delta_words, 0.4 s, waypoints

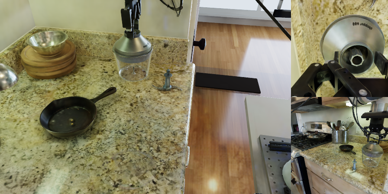R -41 350 803, 2 100 -2, -24 -1 -97, 62. Camera 517, 0 61 79, 100 0 0

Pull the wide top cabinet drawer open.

R right 5 up 29 near 2 tipaway 1 tipleft 1 open 16
